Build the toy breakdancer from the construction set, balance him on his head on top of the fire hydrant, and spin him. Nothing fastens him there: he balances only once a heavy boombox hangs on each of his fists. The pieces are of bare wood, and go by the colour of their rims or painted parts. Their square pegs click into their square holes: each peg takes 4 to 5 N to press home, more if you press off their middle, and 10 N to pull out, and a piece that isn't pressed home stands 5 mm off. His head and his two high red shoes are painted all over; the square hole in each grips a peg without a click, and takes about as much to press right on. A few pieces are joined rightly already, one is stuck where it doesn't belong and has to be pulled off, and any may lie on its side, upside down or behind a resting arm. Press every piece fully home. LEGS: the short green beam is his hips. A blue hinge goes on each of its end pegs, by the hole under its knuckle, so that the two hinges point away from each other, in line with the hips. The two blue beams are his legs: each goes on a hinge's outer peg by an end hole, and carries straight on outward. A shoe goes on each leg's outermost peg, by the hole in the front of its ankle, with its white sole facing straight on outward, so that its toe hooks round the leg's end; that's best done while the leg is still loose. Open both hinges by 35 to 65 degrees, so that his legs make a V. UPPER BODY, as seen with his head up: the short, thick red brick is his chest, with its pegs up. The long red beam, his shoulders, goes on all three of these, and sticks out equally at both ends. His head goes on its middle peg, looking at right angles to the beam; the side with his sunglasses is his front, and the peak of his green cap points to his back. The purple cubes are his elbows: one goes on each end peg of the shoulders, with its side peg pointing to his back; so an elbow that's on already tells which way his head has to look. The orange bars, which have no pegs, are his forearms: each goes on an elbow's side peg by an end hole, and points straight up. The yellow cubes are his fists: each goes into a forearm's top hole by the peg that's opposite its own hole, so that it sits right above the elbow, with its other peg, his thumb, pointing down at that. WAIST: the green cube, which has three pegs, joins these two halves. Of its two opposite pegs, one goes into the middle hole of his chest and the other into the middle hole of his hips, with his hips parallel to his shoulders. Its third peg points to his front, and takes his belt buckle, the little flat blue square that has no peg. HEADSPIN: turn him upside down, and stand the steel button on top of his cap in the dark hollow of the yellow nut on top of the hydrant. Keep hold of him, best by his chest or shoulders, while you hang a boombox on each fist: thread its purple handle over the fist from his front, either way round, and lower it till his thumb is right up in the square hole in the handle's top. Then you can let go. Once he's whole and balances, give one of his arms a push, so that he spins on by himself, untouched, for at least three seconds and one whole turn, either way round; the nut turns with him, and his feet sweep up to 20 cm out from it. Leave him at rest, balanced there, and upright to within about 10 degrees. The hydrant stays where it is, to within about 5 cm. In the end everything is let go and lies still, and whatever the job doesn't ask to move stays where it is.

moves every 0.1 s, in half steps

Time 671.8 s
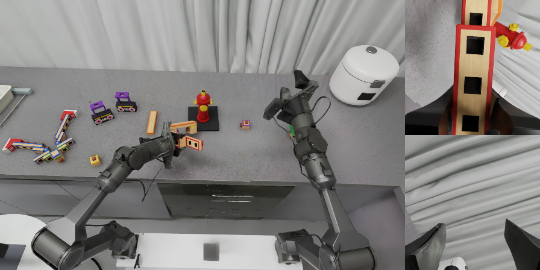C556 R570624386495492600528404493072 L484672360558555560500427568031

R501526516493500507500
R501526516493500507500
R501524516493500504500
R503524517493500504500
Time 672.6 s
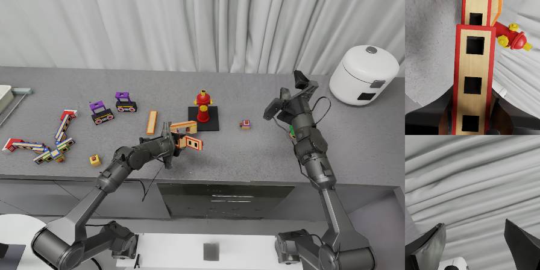C556 R570624386495492600528404494072 L484672360558555560500427568031

R503522514494502506500
R501522516494502506500
R501524516493500504500
R501524516493500504500
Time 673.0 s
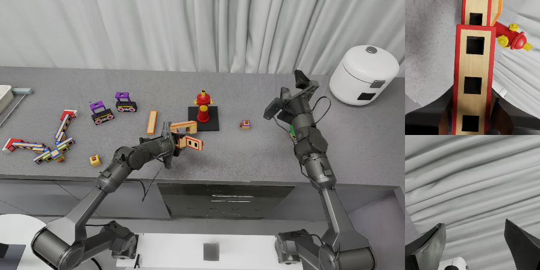C556 R570624386495492600528404493072 L484672360558555560500427568031

R500526514493500504500
R501524516493500507500
R501524516493500507500
R501524516493500507500
R501524516493500507500
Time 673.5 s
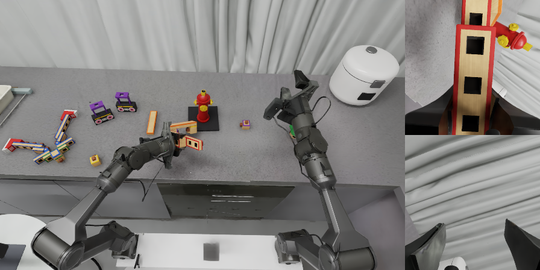C556 R570624386495492600528404494072 L484672360558555560500426568031

R528534523491504520500
R553544532491508534500
R571556537488510545500
R574564537488510551500
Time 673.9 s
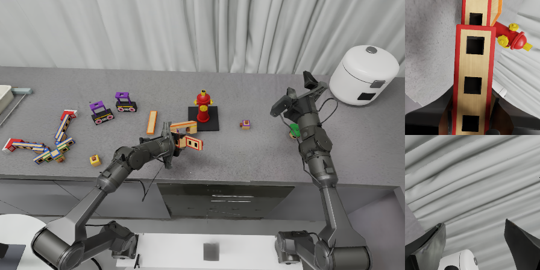C556 R579627388501494600540408494072 L484672360558555560500426568031

R573580535485508553500
R570592535482508553500
R563610534479506553500
R557622531478504552500
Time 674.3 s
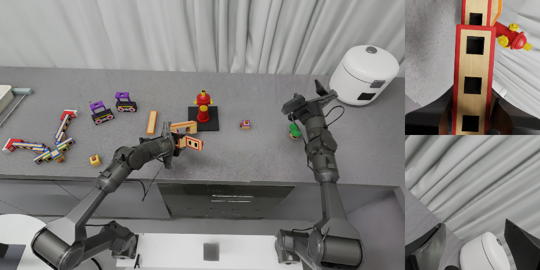C556 R590641392508503600561421497072 L484672360558555560500426568031

R548632524475502549500
R542636518474502548500
R539634509475504549500
R540632504476506550500
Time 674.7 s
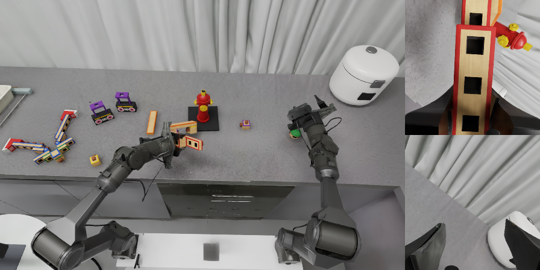C556 R597661394507518598577436507072 L484672360558555560500426568031

R538626496478508552500
R536622491479510553500
R533616485479512553500
R530610479482512553500
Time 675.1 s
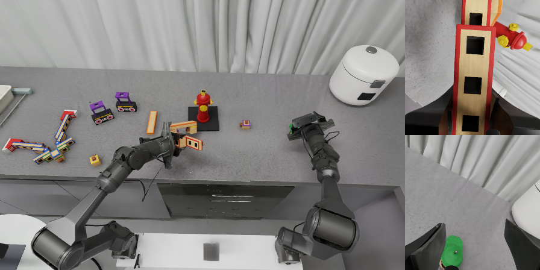C556 R602680391505531595589456510072 L484672360558555560500426568031

R526604475482514553500
R523600472485514553500
R519586473486514549500
R515574475489514544500
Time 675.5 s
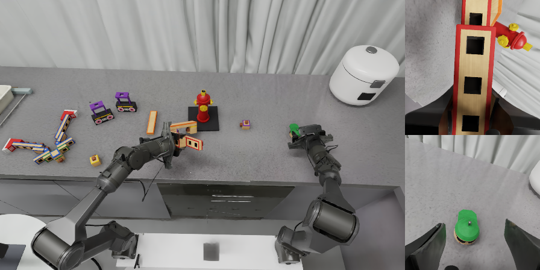C556 R605695386502541591597478508072 L484672360558555560500426568031

R512556480492514538500
R509546483495512532500
R506534489497510528500
R506526492498510524500
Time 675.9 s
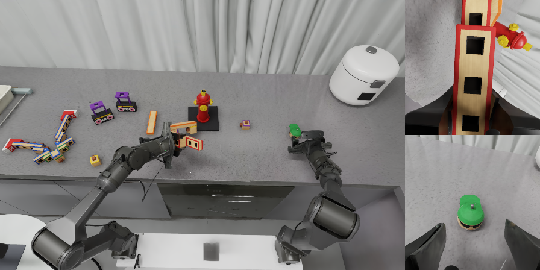C556 R606701384501545589599489505072 L484672360558555560500426568031

R504520496500508520500
R504518496500508517500
R503514497500508517500
R503512497501508516500
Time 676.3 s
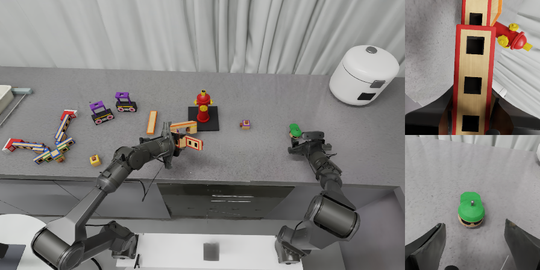C556 R606702383500546589600491504072 L484672360558555560500426568031

R504510499500508514500
R504510499501506513500
R504508499501506513500
R504508499501506513500
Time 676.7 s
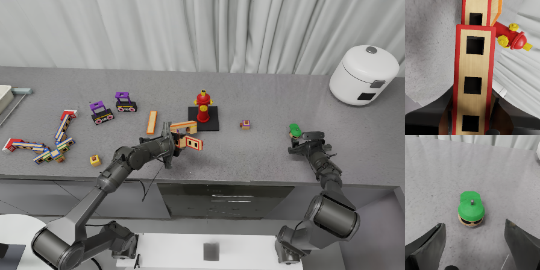C556 R606702383500546589600492504072 L484672360558555560500426568031

R503508500501506513500
R503508500501506513500
R503508500501506513500
R503508500501506513500
R503508500501506513500
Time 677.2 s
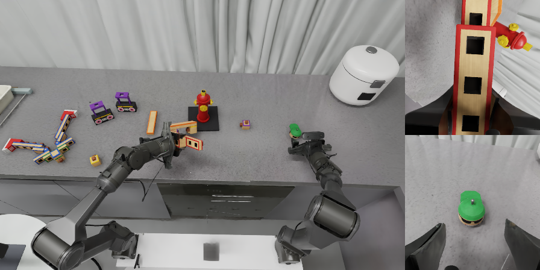C556 R606702383500546589600492504072 L484672360558555560500426568031

R504506501503506511500
R504508501503506511500
R504508501503508511500
R504508501501508513500
R506508500501508513500
R503508500501508513500
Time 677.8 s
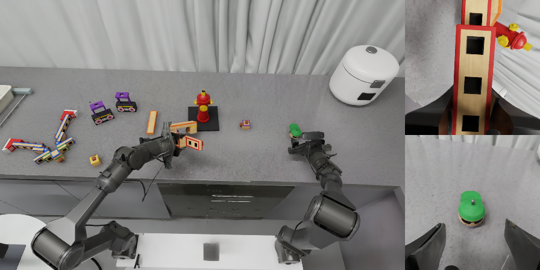C556 R606702383500546589600492504072 L484672360558555560500426568031

R503508500501508513500
R503508500501508513500
R503508500501508513500
R503508500501508513500
R503508500501508513500
R503508500501508513500
R503506500501506510500
R503504500501504507500
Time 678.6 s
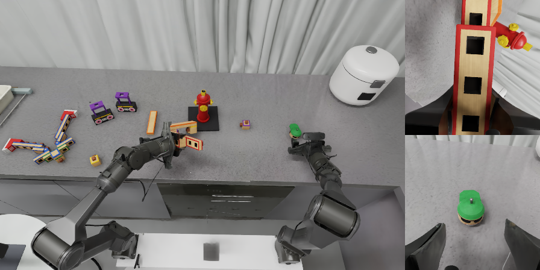C556 R606703383501546589600495502072 L484672360558555560500426568031

hold
hold
hold
hold
hold
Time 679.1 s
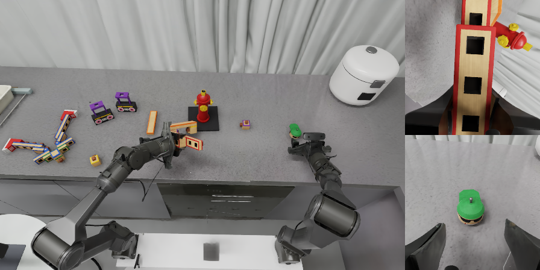C556 R606703383501546589600496501072 L484672360558555560500426568031

hold
hold
R501508516499498504500
R499518531497496508500
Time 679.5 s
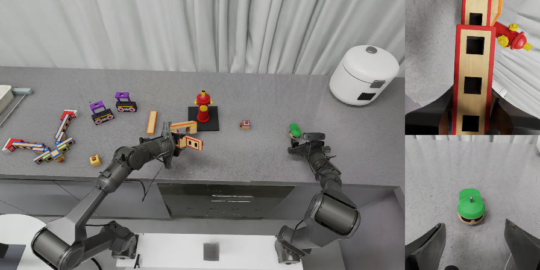C556 R606705384500546589600498501072 L484672360558555560500426568031

R501520544496494513500
R496512548498492513500
R492504535500492508500
R488502531501490501500
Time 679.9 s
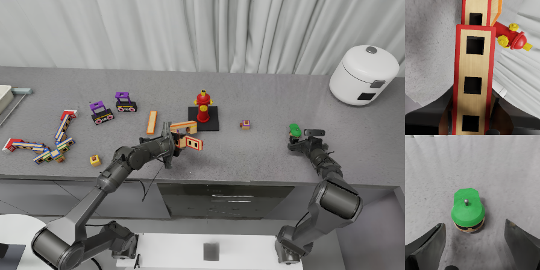C556 R607709389495549587600507502072 L484672360558555560500426568031

R488500528501490499500
R488498528500492497500
R490492521503494497500
R490492518501494496500
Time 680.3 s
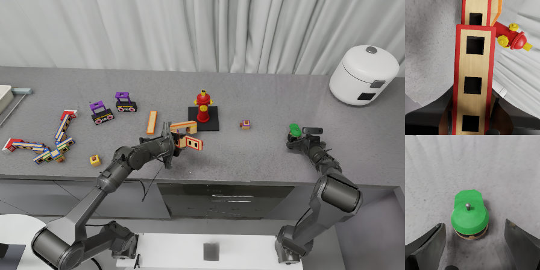C556 R606711392492549587600508504072 L484672360558555560500426568031

R493492518501494496500
R493492521503494497500
R491492520501494496500
R491492520501494496500
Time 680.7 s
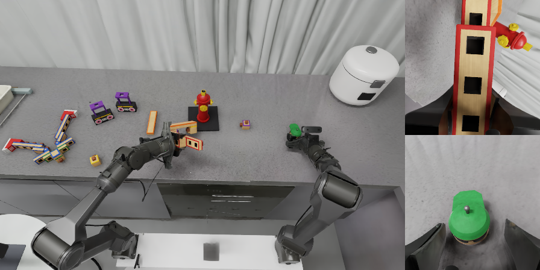C556 R606713395491550586599509506072 L484672360558555560500426568031

R490488515503494494500
R493486510503494494500
R493486507503496494500
R494484508504496496500
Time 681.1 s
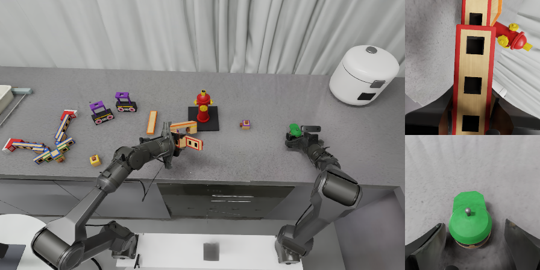C556 R606713395490550586599509506072 L484672360558555560500426568031

R494482506504496496500
R494482506504496496500
R494480506504496496500
R494480506504496496500
R494480506504496496500
R496480507506496494500
R496480507506496494500
R494482506503496494500
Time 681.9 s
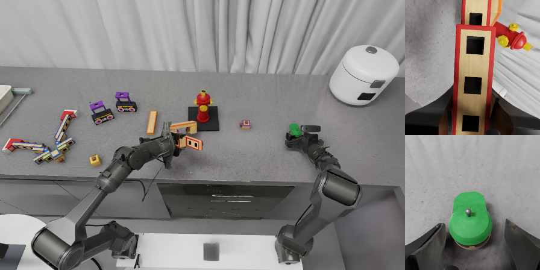C556 R606713396490550586599509507072 L484672360558555560500426568031

R494484506
R496484504
R496486504
R496486504
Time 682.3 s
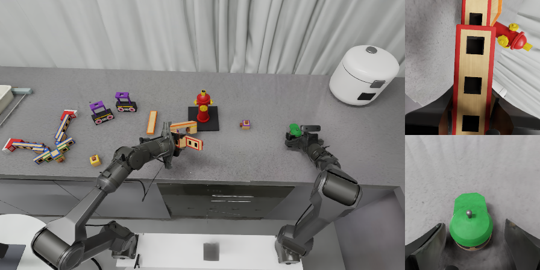C556 R605713396489550586599508508072 L484672360558555560500426568031

R497486503
R497486503
R497486503
R497486503
R497486503
R497486503
R497488503
R497488503
R497488503
R497486503
R497484503
R497486503
R499488501
R499490501
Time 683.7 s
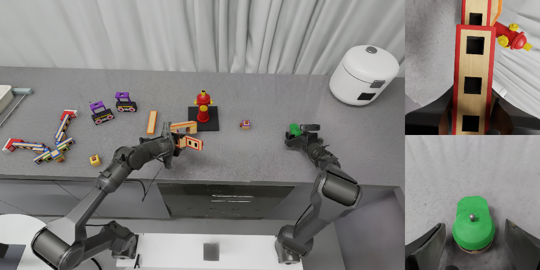C556 R605712396489550586599508508072 L484672360558555560500426568031

R500490500
R500490500
R500492500
R500492500
R503492500
R503492500
R503492500
R503492500
R503492500
R503494500
